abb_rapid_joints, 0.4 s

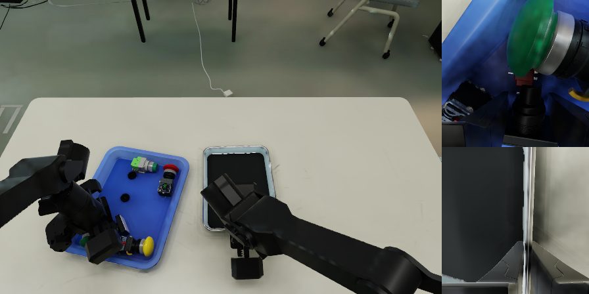R joints 41 102 59 -31 12 127, 295 -41 17, 34 1 -94, -94 -3 -34, 2. L joints 7 102 62 -53 11 -114, 291 251 18, -3 -20 -98, 85 51 -13, 30. Camera 69 7 649, 58 0 -81, 0 -100 0
T_ROB_R: MoveAbsJ [41.1,101.8,58.6,-30.9,12.5,127.4], vmax, fine, tool0;
T_ROB_R: g_MoveTo 2.4;
T_ROB_L: MoveAbsJ [7.3,102.4,61.9,-52.8,11.4,-114.2], vmax, fine, tool0;
T_ROB_L: g_MoveTo 29.5;

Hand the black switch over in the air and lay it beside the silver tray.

T_ROB_R: MoveAbsJ [41.1,101.9,58.8,-31.1,12.5,127.4], vmax, fine, tool0;
T_ROB_R: g_MoveTo 18.1;
T_ROB_L: MoveAbsJ [7.6,102.4,61.8,-52.8,11.9,-114.0], vmax, fine, tool0;
T_ROB_L: g_MoveTo 0.0;
